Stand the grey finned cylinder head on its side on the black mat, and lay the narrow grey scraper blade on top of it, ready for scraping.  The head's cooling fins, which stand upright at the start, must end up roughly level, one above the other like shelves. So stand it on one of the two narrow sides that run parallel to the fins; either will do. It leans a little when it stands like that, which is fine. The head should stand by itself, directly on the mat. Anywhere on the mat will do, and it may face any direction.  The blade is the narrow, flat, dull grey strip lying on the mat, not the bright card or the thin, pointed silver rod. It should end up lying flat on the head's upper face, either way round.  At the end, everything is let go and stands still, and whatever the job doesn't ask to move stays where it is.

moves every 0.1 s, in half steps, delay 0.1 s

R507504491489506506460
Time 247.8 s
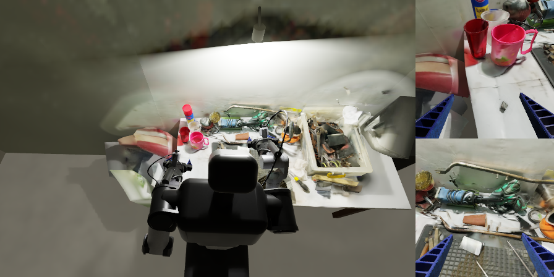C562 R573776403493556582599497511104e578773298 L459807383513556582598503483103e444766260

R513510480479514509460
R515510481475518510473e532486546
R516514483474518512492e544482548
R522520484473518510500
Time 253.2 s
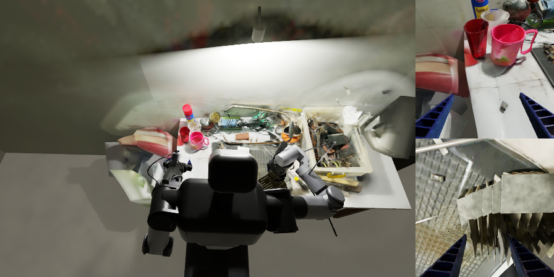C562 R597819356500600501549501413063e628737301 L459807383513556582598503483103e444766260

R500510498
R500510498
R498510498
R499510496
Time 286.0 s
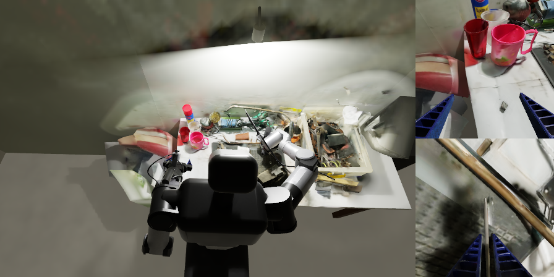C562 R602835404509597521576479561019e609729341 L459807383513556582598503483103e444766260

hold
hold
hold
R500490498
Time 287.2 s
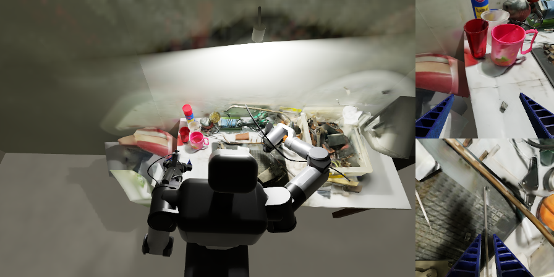C562 R600815400510597521576479561020e617716337 L459807383513556582598503483103e444766260

hold
hold
hold
hold
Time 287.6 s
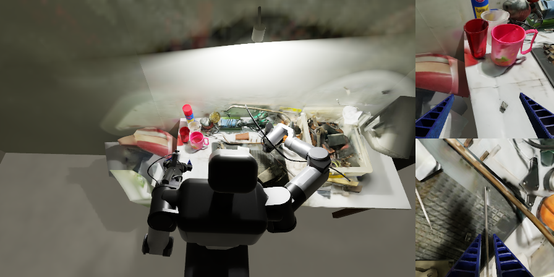C562 R600815400510597521576479561020e618716337 L459807383513556582598503483103e444766260

hold
hold
hold
hold
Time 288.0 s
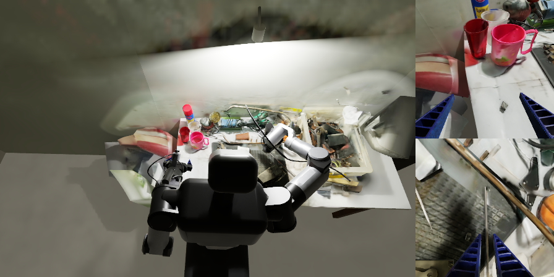C562 R600816400510597521576479561020e618716337 L459807383513556582598503483103e444766260

hold
hold
hold
hold
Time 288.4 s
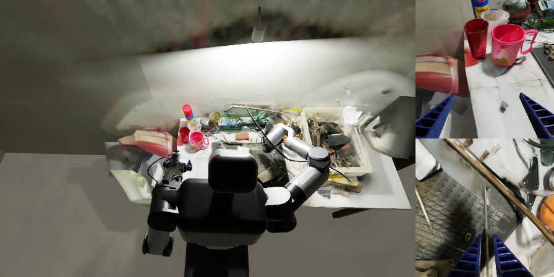C562 R600816400510597521576479561020e618716337 L459807383513556582598503483103e444766260

done
